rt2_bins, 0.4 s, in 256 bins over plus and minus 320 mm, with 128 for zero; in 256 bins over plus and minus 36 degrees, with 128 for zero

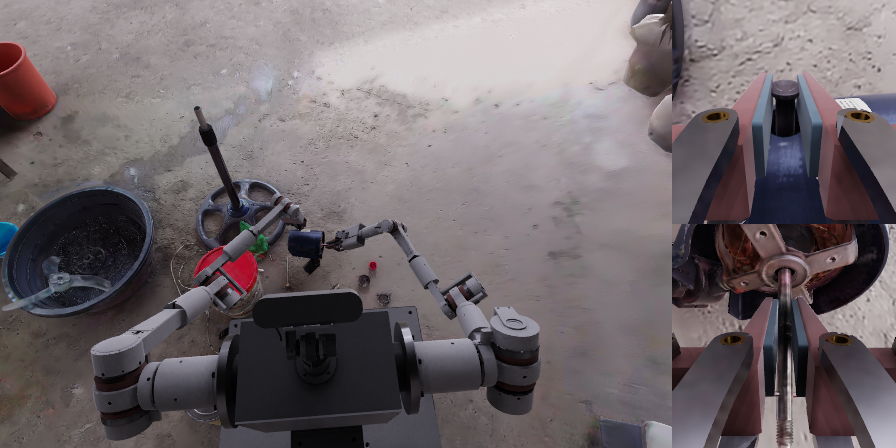R 596 -28 124, 19 65 -74, 97 -23 5, 7. L 684 88 145, 24 -16 -96, -25 -96 10, 13. Camera -132 -42 1502, 51 -1 -86, -6 -100 -2

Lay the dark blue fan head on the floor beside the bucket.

0 129 126 119 128 128 128 255 128 126 119 128 128 128 255
